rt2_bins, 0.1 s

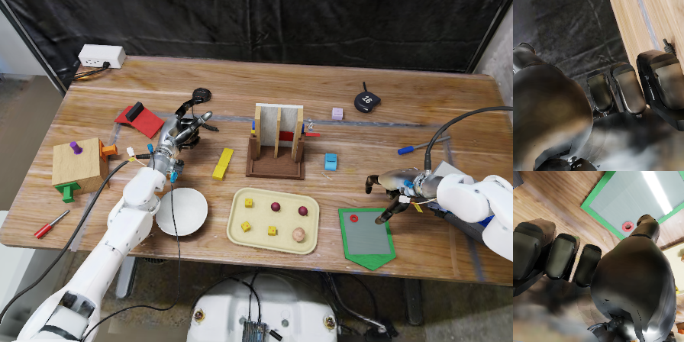R 438 -275 77, -18 27 -95, -98 -5 17, 79, tips -6 -114 247, -7 -208 248, 13 -139 144, 30 -147 139, 45 -146 122. L 663 179 157, 47 -87 16, 80 34 -49, 95, tips -53 107 239, -57 218 239, -17 145 149, 0 151 138, 18 158 128. Camera 38 19 900, 52 2 -86, 4 -100 0

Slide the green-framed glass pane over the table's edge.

0 127 126 125 124 128 128 45 128 128 128 128 128 128 128 128 128 128 128 128 128 128 128 128 128 128 128 128 128 0 128 128 128 128 128 128 128 128 128 128 128 128 128 128 128
